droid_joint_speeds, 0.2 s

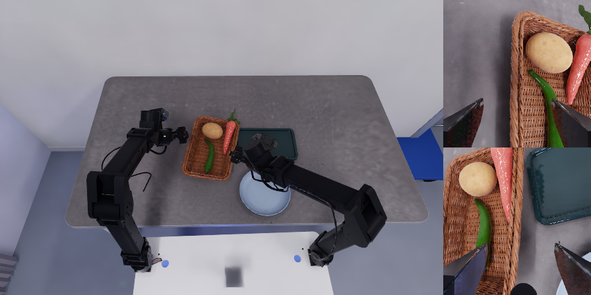R joints 41 88 59 -17 13 55, 339 -56 126, 63 27 -72, -15 -87 -46, 65. L joints -5 101 73 -25 25 -10, 437 185 122, 48 -48 -74, -19 -88 45, 65. Camera -130 47 979, 51 -2 -86, -3 -100 1

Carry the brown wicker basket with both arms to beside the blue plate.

[0.01, 0.18, 0.14, -0.05, -0.04, 0.08, 0.26, 0.00, 0.24, 0.27, -0.17, 0.08, 0.04, 0.26]
